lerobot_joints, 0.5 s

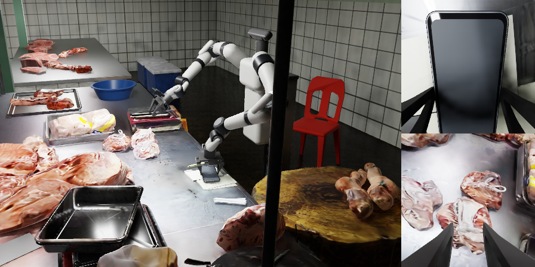R joints -39 88 -59 -118 65 8 13, 454 -335 199, 78 7 -63, 26 -94 21, 35. L joints -39 60 -76 -120 -13 37 -48, 303 132 25, -5 -16 -99, -98 21 1, 78. Camera 931 1690 831, -33 -88 -34, -94 35 0
{"right_j1.pos": -38.8, "right_j2.pos": 88.0, "right_j3.pos": -59.5, "right_j4.pos": -118.4, "right_j5.pos": 65.1, "right_j6.pos": 8.0, "right_j7.pos": 13.1, "right_grip.pos": 39, "left_j1.pos": -38.6, "left_j2.pos": 59.7, "left_j3.pos": -76.2, "left_j4.pos": -120.2, "left_j5.pos": -13.3, "left_j6.pos": 36.6, "left_j7.pos": -47.9, "left_grip.pos": 86}

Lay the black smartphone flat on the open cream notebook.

{"right_j1.pos": -38.8, "right_j2.pos": 88.0, "right_j3.pos": -59.5, "right_j4.pos": -118.4, "right_j5.pos": 65.1, "right_j6.pos": 8.0, "right_j7.pos": 13.1, "right_grip.pos": 39, "left_j1.pos": -38.4, "left_j2.pos": 59.1, "left_j3.pos": -75.5, "left_j4.pos": -119.5, "left_j5.pos": -13.2, "left_j6.pos": 35.7, "left_j7.pos": -48.1, "left_grip.pos": 100}
